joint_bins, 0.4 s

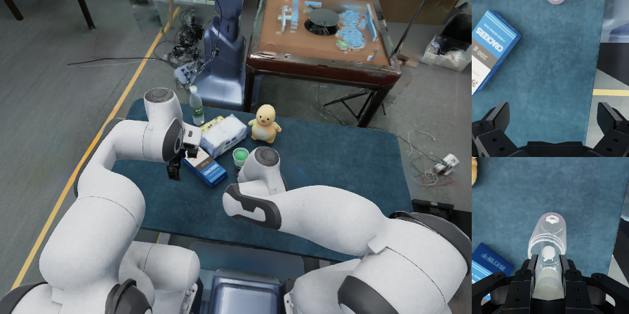R joints 20 -17 25 -159 26 152 69, 308 38 179, 9 20 -98, -100 3 -9, 20. L joints 0 -41 1 -154 0 112 44, 327 249 312, 0 -1 -100, -100 -1 0, 85. Camera -137 31 1098, 56 3 -83, 10 -99 3

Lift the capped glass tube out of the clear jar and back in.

128 131 128 128 128 130 128 1 128 128 128 128 128 128 128 255
